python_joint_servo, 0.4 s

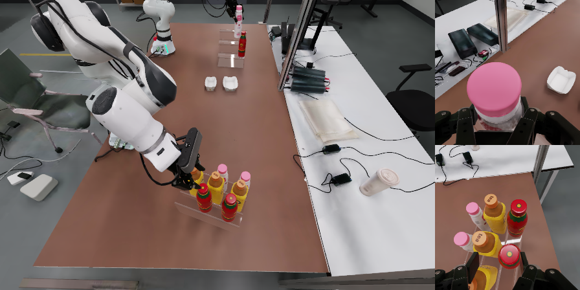R joints -19 -2 -31 -114 27 132 -57, 465 -967 368, 52 -5 -85, -11 -99 -1, 62. L joints 79 36 -94 -128 14 161 35, 641 357 342, 48 -54 -70, -76 -65 -1, 56. Camera 534 -1246 930, -2 59 -80, 100 4 0
right.servo_j([-0.323, -0.030, -0.543, -1.994, 0.465, 2.304, -0.992])
right.gripper.move(0.062)
left.servo_j([1.377, 0.622, -1.641, -2.237, 0.242, 2.805, 0.604])
left.gripper.move(0.056)

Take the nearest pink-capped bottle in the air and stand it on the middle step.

right.servo_j([-0.335, -0.045, -0.556, -2.014, 0.466, 2.320, -1.006])
left.servo_j([1.377, 0.623, -1.641, -2.235, 0.242, 2.798, 0.604])
left.gripper.move(0.040)
